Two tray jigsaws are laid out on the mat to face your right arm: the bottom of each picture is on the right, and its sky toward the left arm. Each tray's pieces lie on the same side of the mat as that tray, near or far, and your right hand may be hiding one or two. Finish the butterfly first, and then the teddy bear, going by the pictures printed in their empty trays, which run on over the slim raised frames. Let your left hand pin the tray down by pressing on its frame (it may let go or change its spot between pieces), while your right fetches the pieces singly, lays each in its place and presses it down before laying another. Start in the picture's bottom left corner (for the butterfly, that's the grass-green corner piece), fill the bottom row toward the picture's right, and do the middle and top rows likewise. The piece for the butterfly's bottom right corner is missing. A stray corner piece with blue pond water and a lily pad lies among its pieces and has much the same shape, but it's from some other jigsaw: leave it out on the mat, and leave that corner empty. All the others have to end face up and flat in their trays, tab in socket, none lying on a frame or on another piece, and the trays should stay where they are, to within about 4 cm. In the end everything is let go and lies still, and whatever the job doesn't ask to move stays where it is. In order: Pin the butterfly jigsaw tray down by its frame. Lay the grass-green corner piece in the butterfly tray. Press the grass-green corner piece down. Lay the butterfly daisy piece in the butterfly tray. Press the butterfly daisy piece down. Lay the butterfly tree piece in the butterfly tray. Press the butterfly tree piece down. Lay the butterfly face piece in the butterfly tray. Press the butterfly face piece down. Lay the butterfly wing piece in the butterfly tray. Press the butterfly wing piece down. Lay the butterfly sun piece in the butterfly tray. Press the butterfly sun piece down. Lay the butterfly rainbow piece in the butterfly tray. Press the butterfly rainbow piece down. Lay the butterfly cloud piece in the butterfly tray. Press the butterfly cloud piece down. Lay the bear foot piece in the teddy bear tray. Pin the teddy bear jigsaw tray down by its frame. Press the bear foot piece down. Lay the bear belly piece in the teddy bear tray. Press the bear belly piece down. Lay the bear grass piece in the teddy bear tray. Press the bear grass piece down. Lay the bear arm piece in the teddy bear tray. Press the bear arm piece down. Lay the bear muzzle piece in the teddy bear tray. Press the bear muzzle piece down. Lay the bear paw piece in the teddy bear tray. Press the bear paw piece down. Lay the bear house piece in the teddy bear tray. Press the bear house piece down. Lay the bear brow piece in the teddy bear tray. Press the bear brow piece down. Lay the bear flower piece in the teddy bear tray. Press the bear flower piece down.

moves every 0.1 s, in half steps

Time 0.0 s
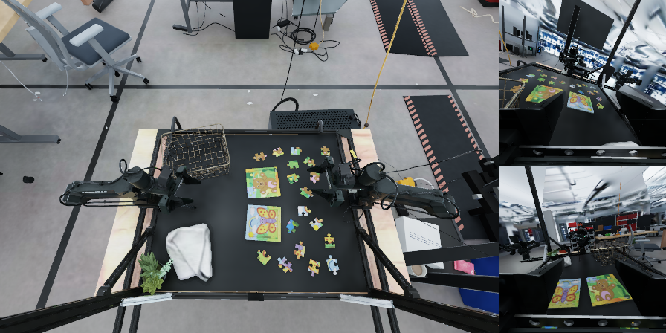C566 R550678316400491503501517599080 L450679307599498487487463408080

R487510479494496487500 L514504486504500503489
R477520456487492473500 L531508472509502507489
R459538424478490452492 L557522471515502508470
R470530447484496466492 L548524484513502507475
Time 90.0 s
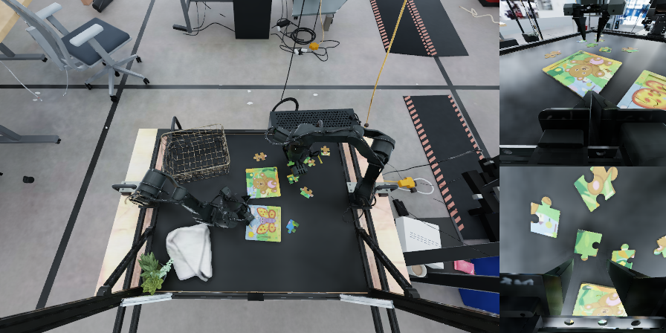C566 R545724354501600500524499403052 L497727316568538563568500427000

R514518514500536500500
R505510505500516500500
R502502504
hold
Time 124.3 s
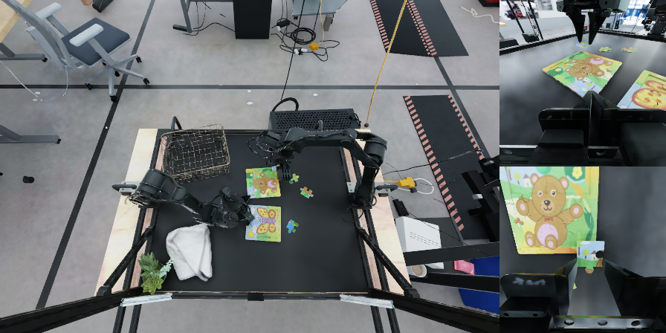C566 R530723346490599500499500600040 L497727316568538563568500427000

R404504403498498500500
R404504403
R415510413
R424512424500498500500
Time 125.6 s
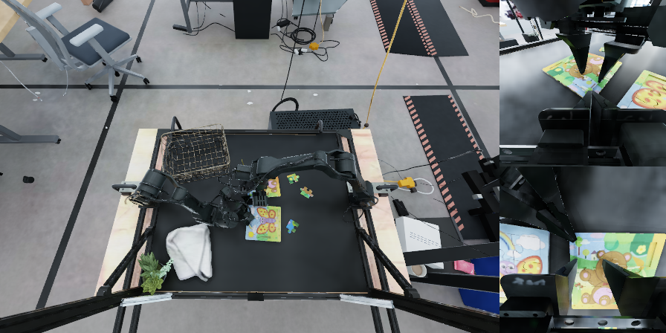C566 R506728322490600499497500600040 L497727316568538563568500427000

R500500502500500500514
R500498500500500500507
R500496500500500502500
R498492500
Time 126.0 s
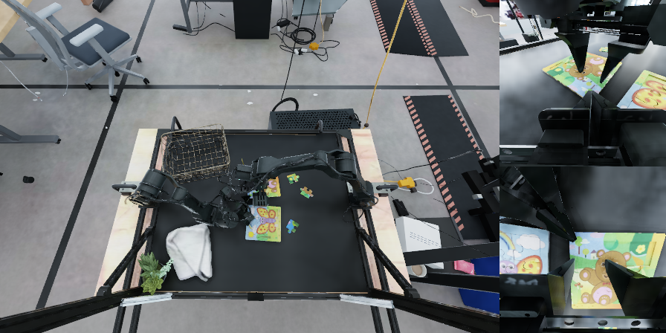C566 R506727322490599499497500600047 L497727316568538563568500427000

R492494499499500510475
R484496500498500516475
R482502502498500518469
R484506500498498518482
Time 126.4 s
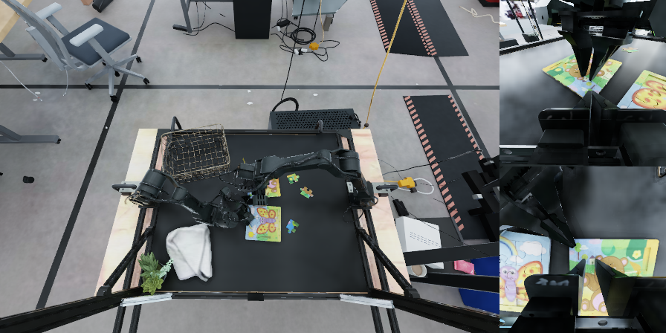C566 R503727322479598499497501600010 L497727316568538563568500427000

R494512499499498510492
R502514498
R502508500
R502504500
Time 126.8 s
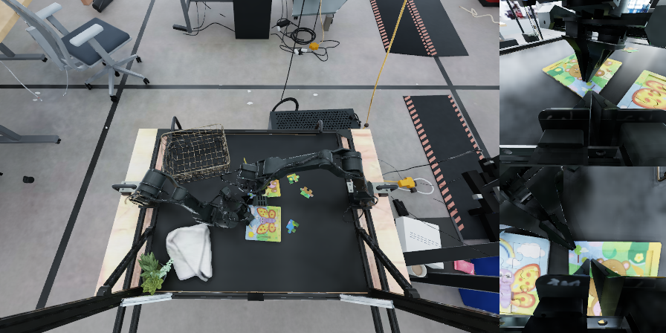C566 R502728322476597498496501600003 L497727316568538563568500427000

R502504500
R502504500
R504504500
R504504500
hold
R500496500
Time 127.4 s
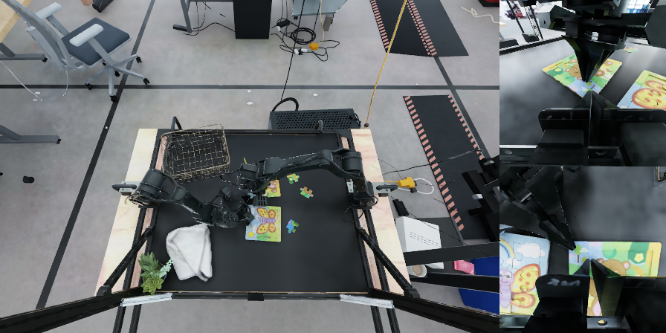C566 R502728322476597498496501600003 L497727316568538563568500427000

R498490500
R520482500500508496508
R544474497497516494508
R592476493495528491522
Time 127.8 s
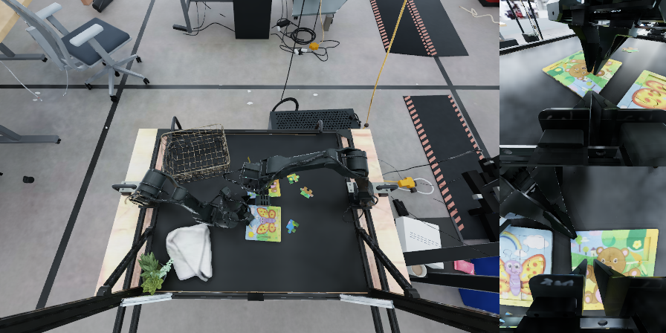C566 R509725321479598498504502600014 L497727316568538563568500427000

R626482493493538489518
R642492493492542485528
R642496491494542487519
R642500491496542486517
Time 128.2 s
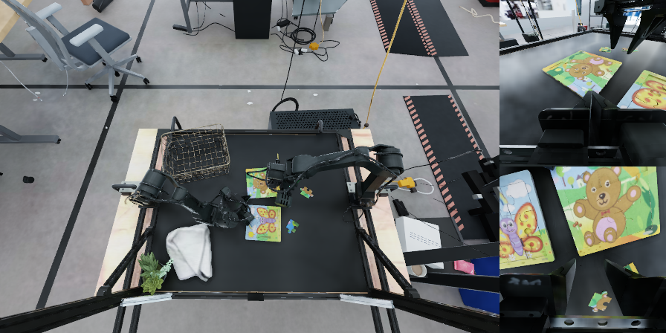C566 R537723319489599499532504595045 L497727316568538563568500427000

R642506491496542486508
R626512493496538486505
R612516493499532488500
R576518495501524492500
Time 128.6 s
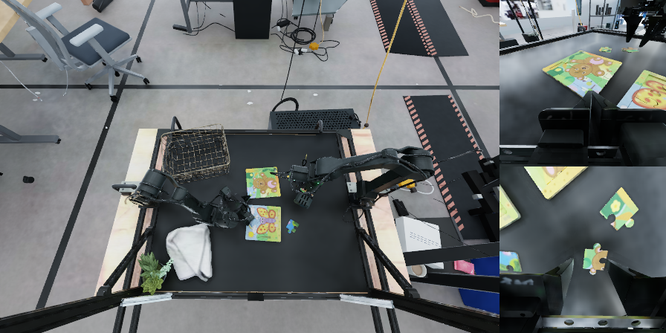C566 R559724318497600500553502585052 L497727316568538563568500427000

R546520497500516496500
R518512500500508500500
R504504500
R498498500
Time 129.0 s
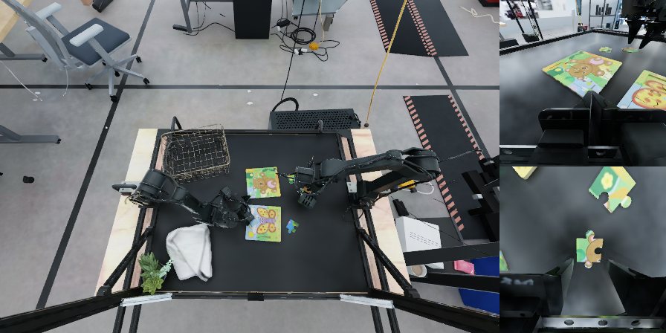C566 R565727318499600500559500581052 L497727316568538563568500427000

hold
hold
R496504500
R494510501
R498516500
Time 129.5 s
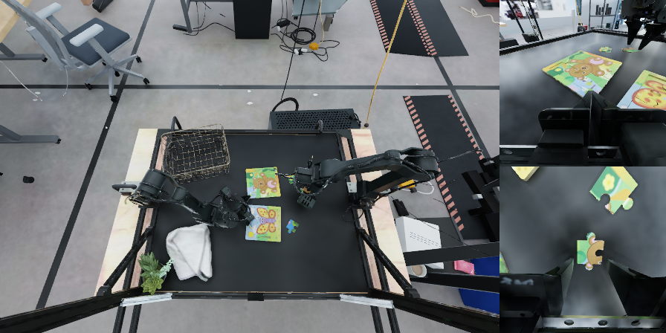C566 R565728318498600500559501581052 L497727316568538563568500427000

R500516500
R500510500500500498484
R500502500500500500484
R500500500500500500490
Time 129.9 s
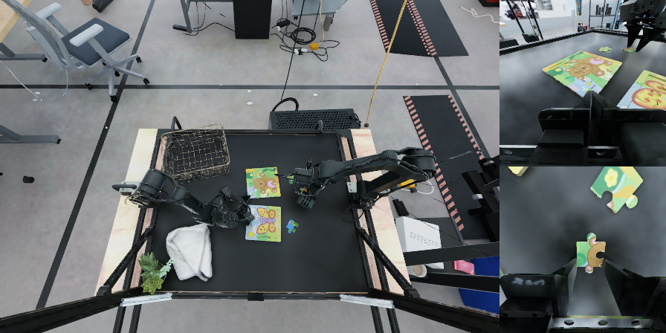C566 R565730318499600500559500581040 L497727316568538563568500427000

hold
R498482500
R498464500
R498472500500500502506
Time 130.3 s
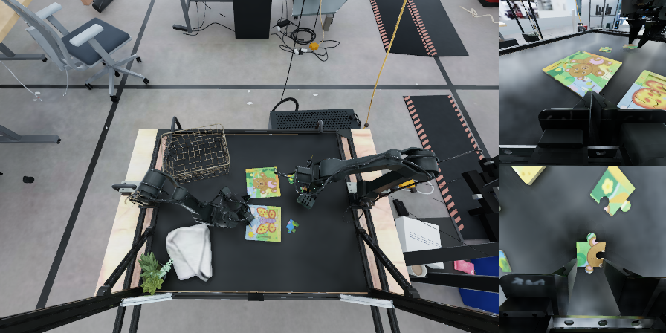C566 R565726318499600500559500581040 L497727316568538563568500427000

R500490500
hold
hold
hold
R476492503500510500500
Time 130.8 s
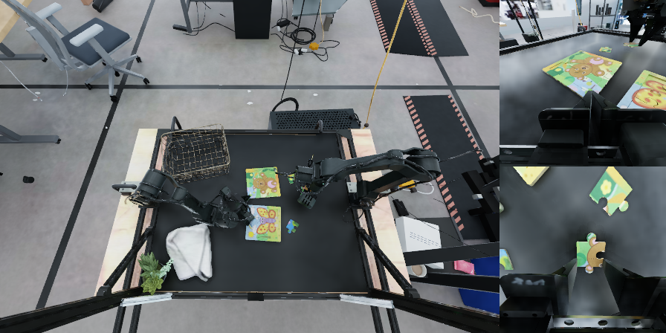C566 R564725318498600501560501580040 L497727316568538563568500427000

R453484508500522500500
R405482517498540500500
R374486523498550500500
R358490525498556502500
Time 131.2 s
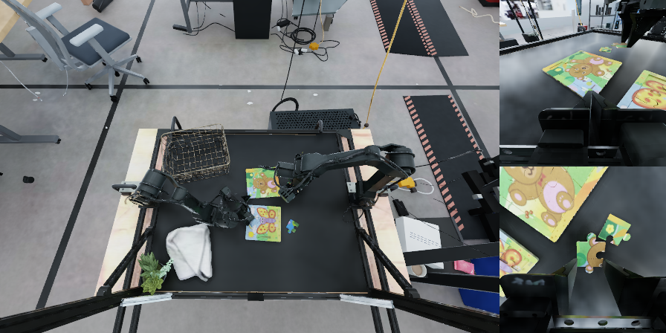C566 R544722322498600501580501560040 L497727316568538563568500427000

R360496523498556502500
R362502525498558500500
R360504525498558500500
R374506523498552500500
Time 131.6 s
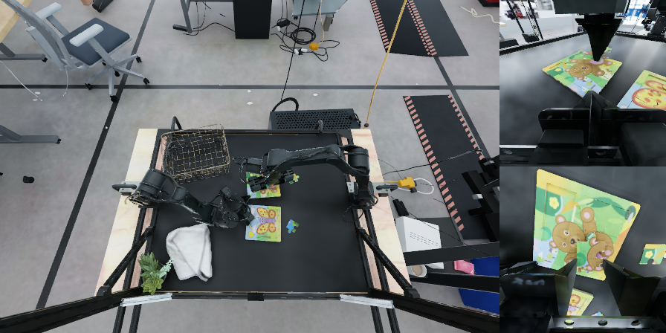C566 R516724326499600501597501525040 L497727316568538563568500427000

R390510519498544500500
R425514513500530500500
R451518508500522500500
R478514505500512500500
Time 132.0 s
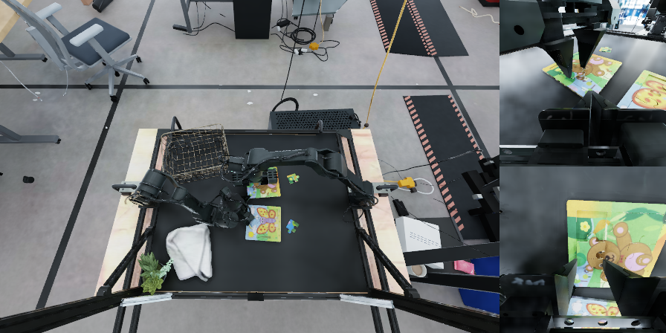C566 R502726329499600501600501506040 L497727316568538563568500427000

R494510501
hold
hold
hold
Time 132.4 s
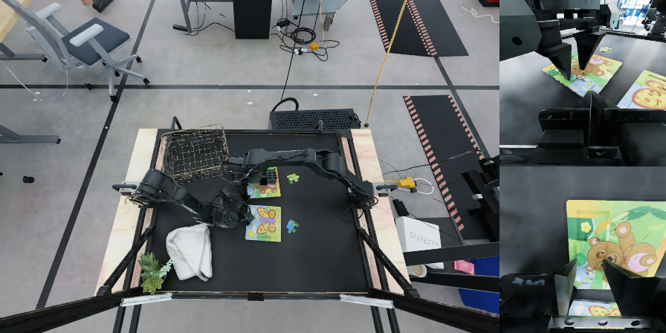C566 R501728329499600501600500503040 L497727316568538563568500427000

hold
hold
hold
R500498498500496500500
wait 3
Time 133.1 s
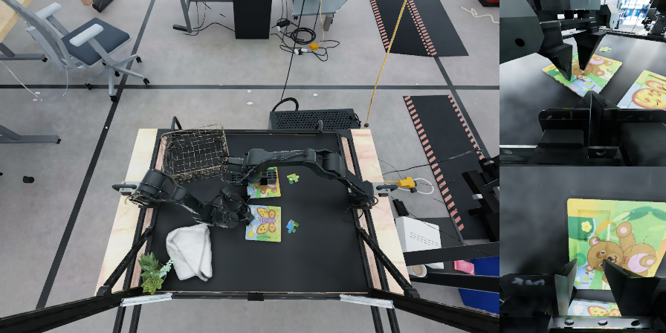C566 R501728329500600501600500505040 L497727316568538563568500427000

hold
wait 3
R500500500500500500514
R500498500500500500506
R500496500
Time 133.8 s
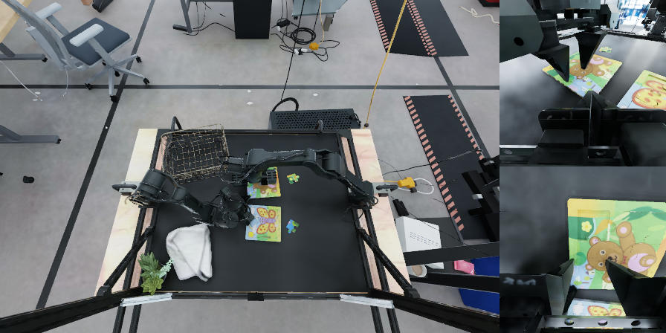C566 R501728329500600501600500505048 L497727316568538563568500427000

R500492500
R501496508500500500475
R500496516500500500476
R498502518500502500470
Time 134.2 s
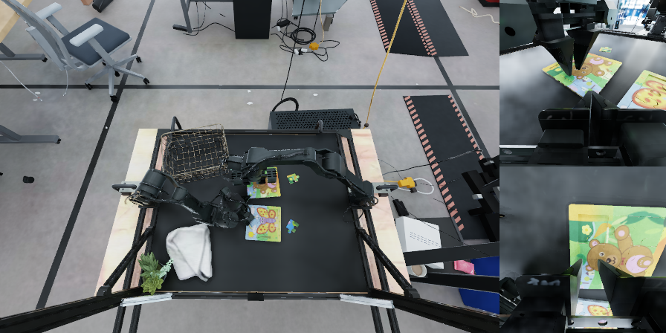C566 R501727330499600501600501505020 L497727316568538563568500427000

R496508515500500500482
R499510508500500500491
R502508502
R504506500
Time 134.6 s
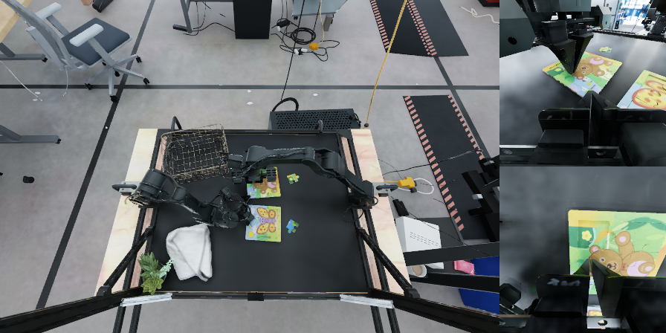C566 R501728332499600501600501505004 L497727316568538563568500427000

R506504497
R504504500
R502508502
R500506502
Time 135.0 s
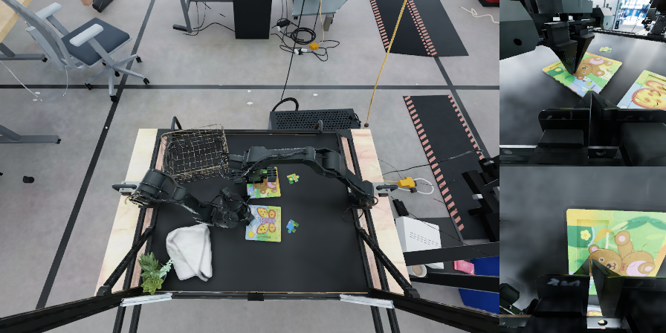C566 R502728331499600501600501505004 L497727316568538563568500427000

hold
R502504500
R502504500
R502504500
R502504500
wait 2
R500496500
R498492500
R516482502500520500510
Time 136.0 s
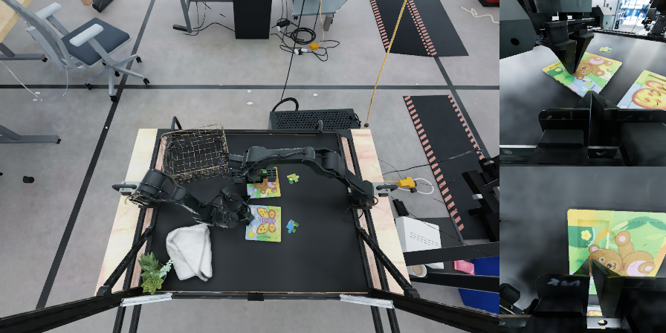C566 R502728331499600501600501504005 L497727316568538563568500427000

R537472504498540500510
R582476508498574500529
R612480513498598500523
R629492515496610500530
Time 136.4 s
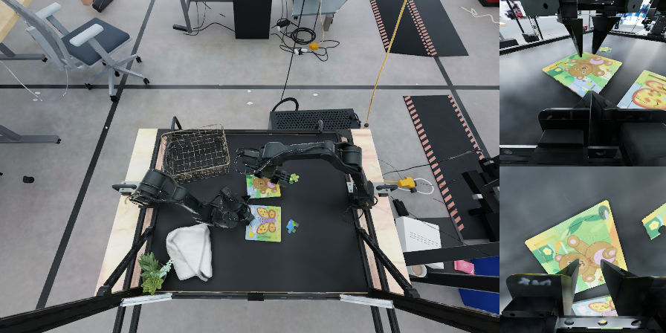C566 R515723333500600501592500460033 L497727316568538563568500427000

R629500515496610500518
R614510512498596500511
R600514510498586502500
R565518508498560502500
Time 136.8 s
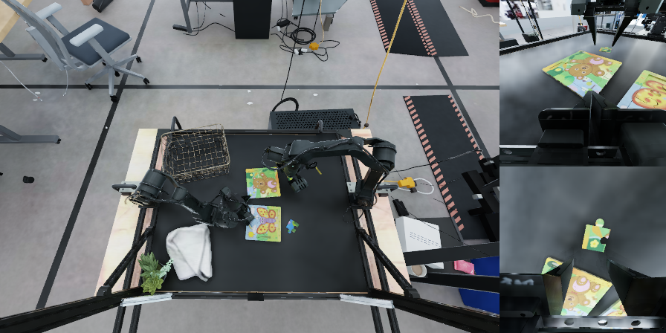C566 R540724336501600500540500408052 L497727316568538563568500427000

R539522505500540500500
R514514500500518500500
R504504500500506500500
hold
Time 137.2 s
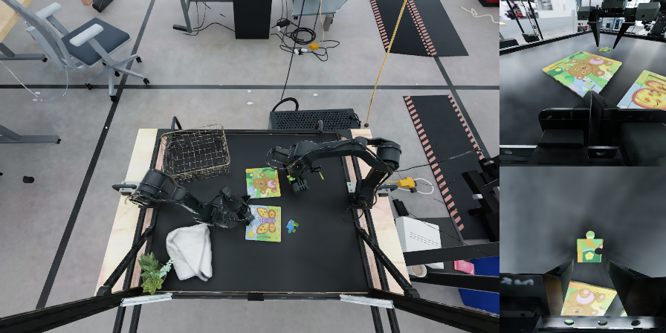C566 R544727336501600500528500404052 L497727316568538563568500427000

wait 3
R502506500
R502514500500498500500
R502518500
R500518500
R500510500500500500484
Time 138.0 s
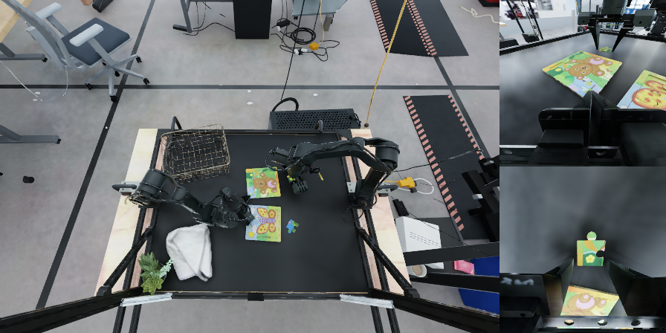C566 R544729336501600500529500404052 L497727316568538563568500427000

R500504500500500500484
R502502500500500500490
hold
hold
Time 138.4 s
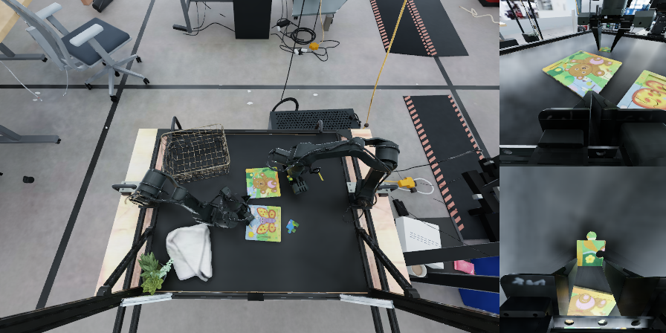C566 R544730336500600500529500404040 L497727316568538563568500427000

hold
R502500500500500500507
hold
R502482500
R500466500
R498472502
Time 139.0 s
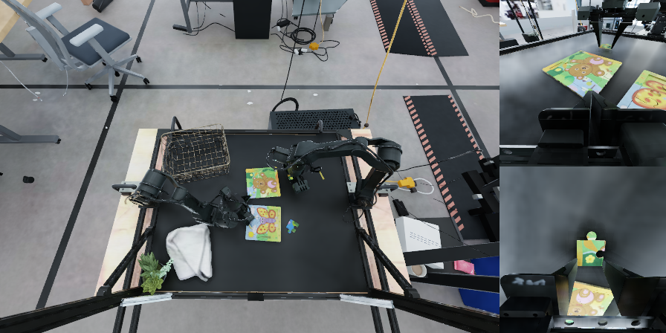C566 R544726336501600500529500404040 L497727316568538563568500427000

R498490500
hold
hold
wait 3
R476490503500504500500
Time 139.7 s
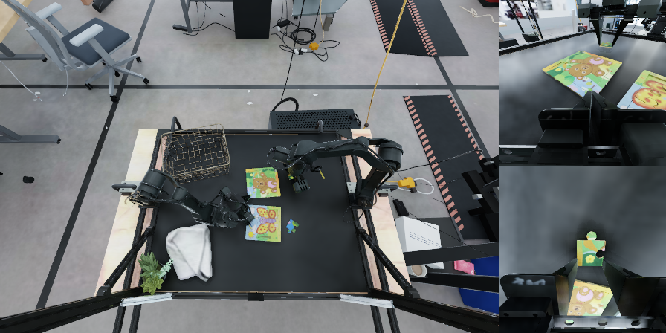C566 R544726336500600500529500404040 L497727316568538563568500427000

R454480505500508500500
R409480513500514502500
R381488516500520500500
R363494516500522502500
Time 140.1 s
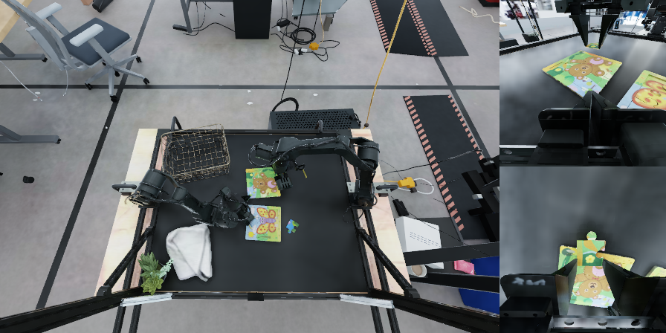C566 R524723339500600500519500402040 L497727316568538563568500427000

R363500516498522500500
R379506517498518500500
R393510513500516500500
R429516509500512500500
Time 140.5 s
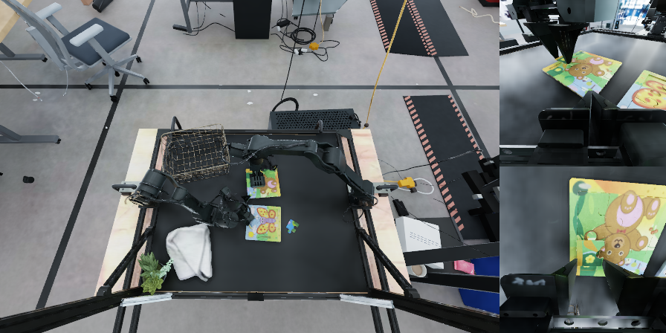C566 R501725342500600500507500400040 L497727316568538563568500427000

R454516505500508500500
R482516504
R494510501
R500504500
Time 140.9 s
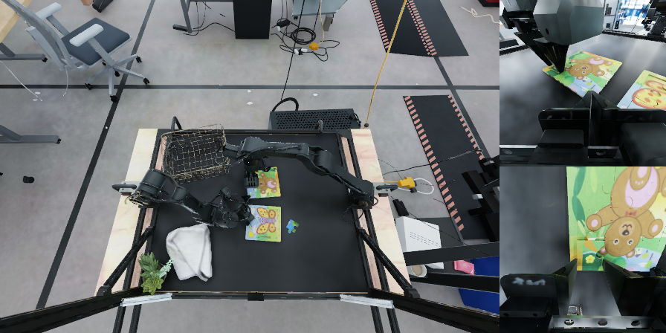C566 R497728342501600500504500400040 L497727316568538563568500427000

hold
hold
hold
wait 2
R502502500
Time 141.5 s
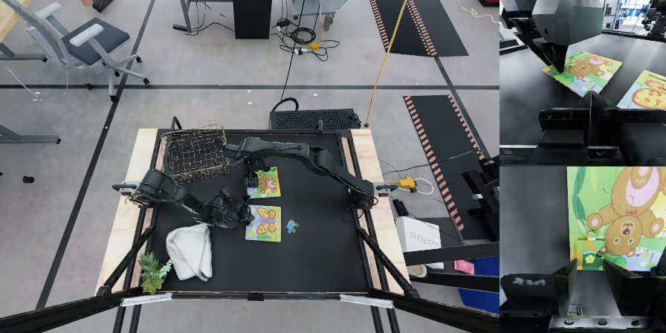C566 R497728342500600500504500400040 L497727316568538563568500427000

R504504498
hold
hold
hold
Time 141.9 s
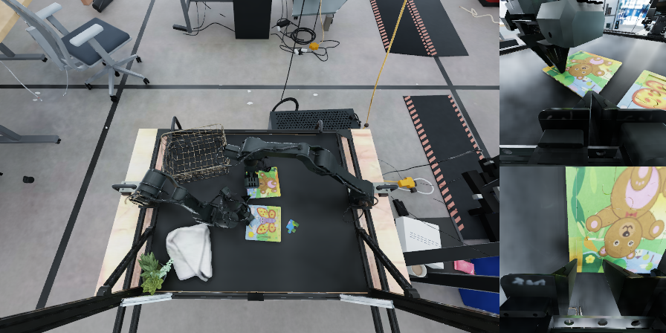C566 R497728342501600500504500400040 L497727316568538563568500427000

hold
R498498502
R496500502
hold
hold
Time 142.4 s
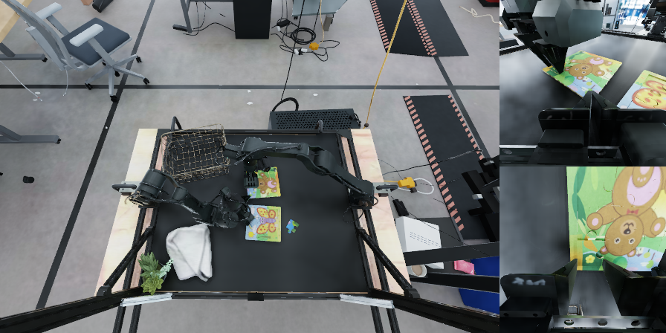C566 R496728342500600500504500400040 L497727316568538563568500427000

hold
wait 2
R502500500
R504500500
hold
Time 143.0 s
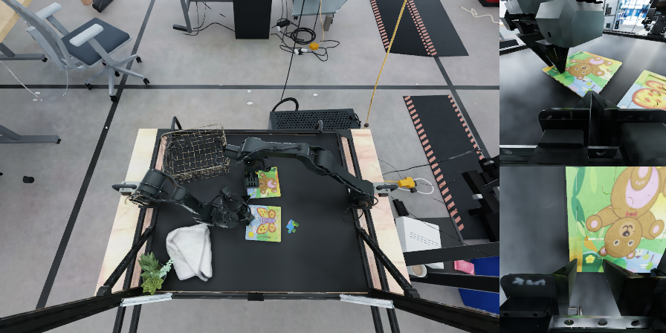C566 R497728342501600500504500400040 L497727316568538563568500427000

hold
hold
hold
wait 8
R500500502500502500514
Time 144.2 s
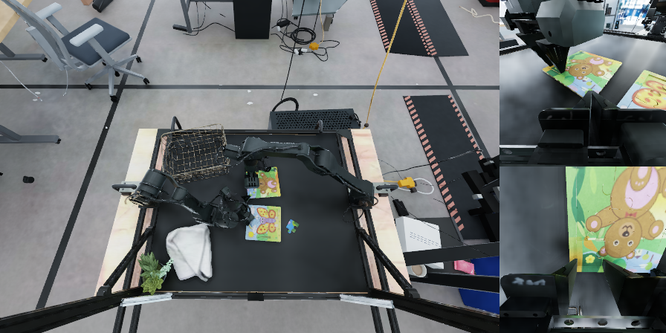C566 R497728342501600500504500400041 L497727316568538563568500427000

R498500500500500500507
R498494500
R500492500
R510494499500500500475
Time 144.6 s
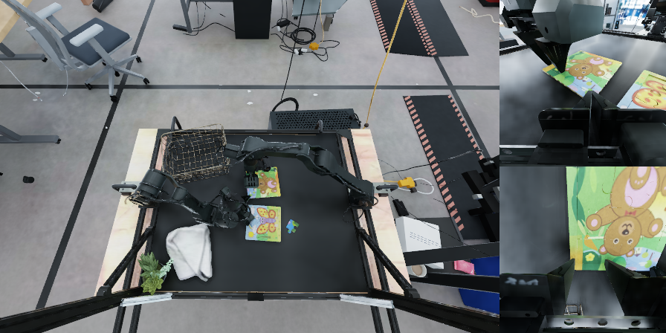C566 R497727342500600500504500400042 L497727316568538563568500427000

R518496500500500500475
R518504502500500500469
R512508503500500500482
R508510501500500500492
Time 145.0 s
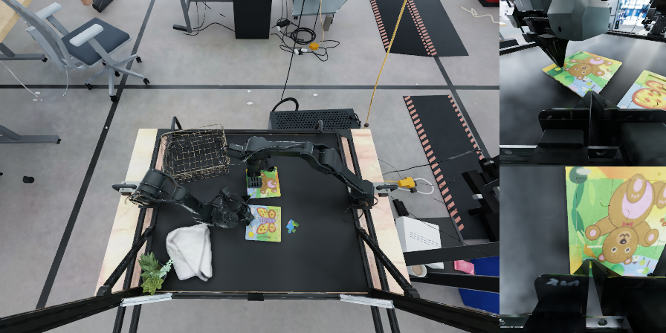C566 R500728342501600500504500400004 L497727316568538563568500427000

R504508500
R498504500
R494502501
R498504502
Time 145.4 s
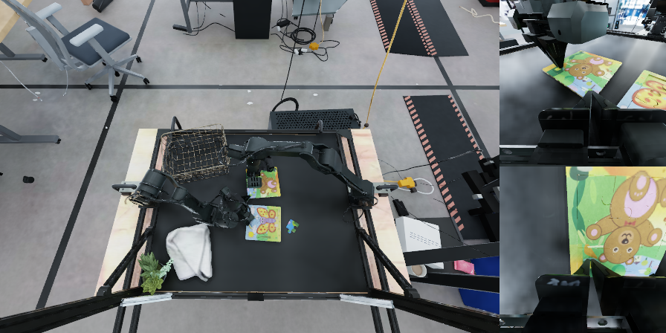C566 R500728343500600500504500400004 L497727316568538563568500427000

R504508500
R506508499
R504506500
R502504500
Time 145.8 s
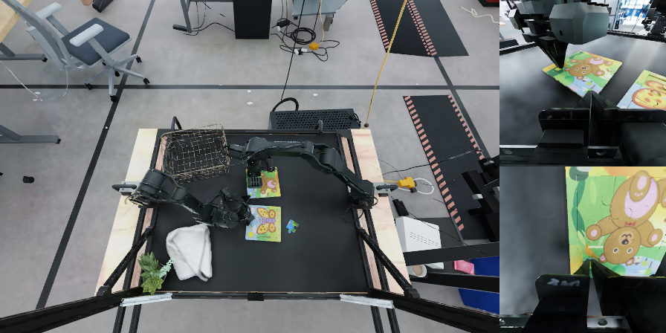C566 R500728343499600500504500400004 L497727316568538563568500427000

R504504500
R502504500
R502504500
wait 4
R500498502 L498494500
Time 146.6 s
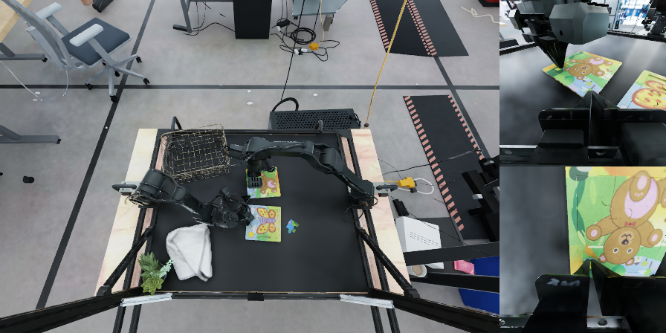C566 R500728343499600500504500400004 L497727316568538563568500427000

R498492502 L498490500
R509476495500500498512 L478456483500500500539
R523462489500500500512 L457424463500500500539
R554446477500500500535 L453424457500500498531
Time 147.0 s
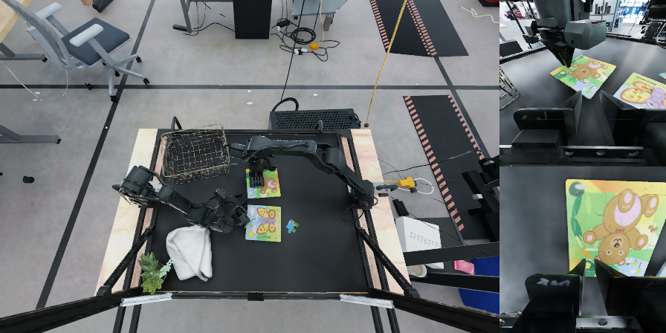C566 R502725342501600500504500400014 L493720312567539563568501426028

R581442466500500500529 L457442463498500498511
R596444460500500500540 L476468481
R598448460500502502530 L493486495
R598450460498502500528 L502496502
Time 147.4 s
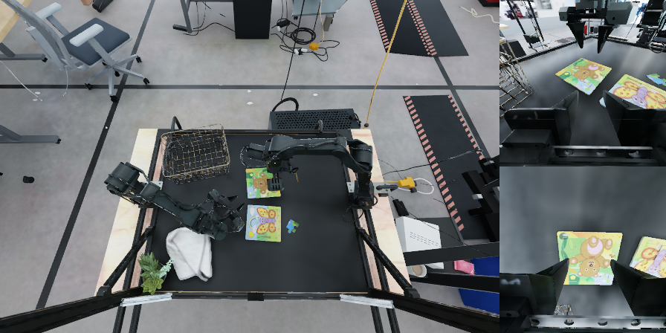C566 R522712334501600500504500400069 L487713308567539562568501427039

R600452460500500500514
R588458463500500502507 L502496498
R581466466 L502496498
R558476477 L502496500
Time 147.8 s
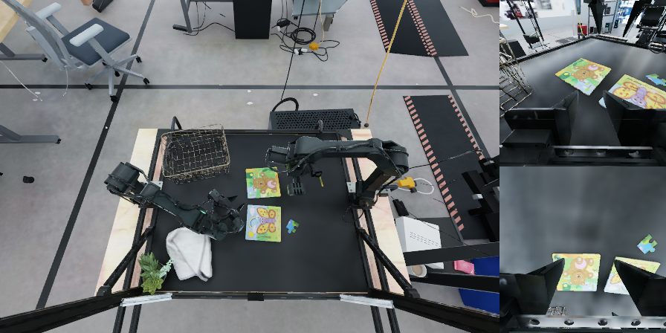C566 R539704327500600500504500400079 L487713308568539562568500426039

R538484483
R515490492
R504494498
hold
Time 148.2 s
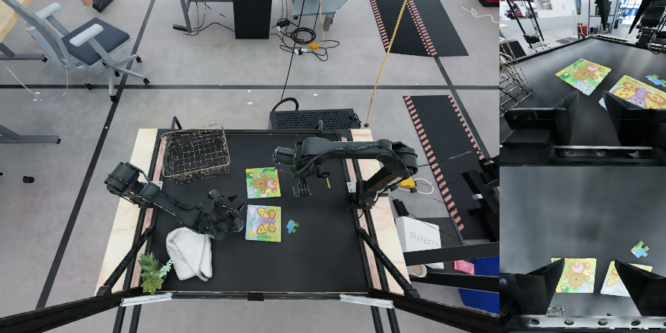C566 R543703325500600500504500400079 L487713308568539562568500427039

hold
hold
hold
hold
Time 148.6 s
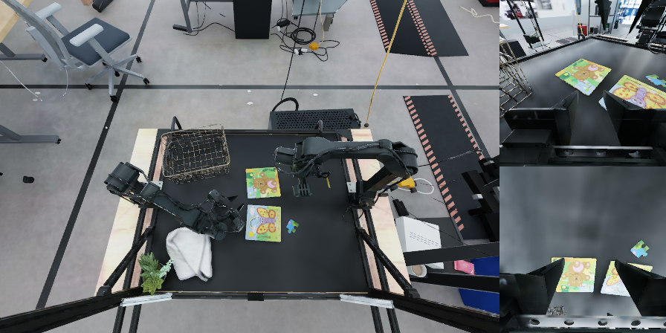C566 R543702325500600500504500400079 L487713308568539562568500427039

hold
hold
hold
hold
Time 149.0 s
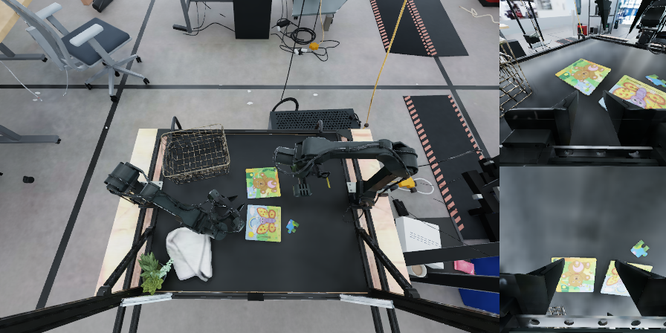C566 R543702325500600500504500400079 L487713308568539562568500427039

hold
hold
hold
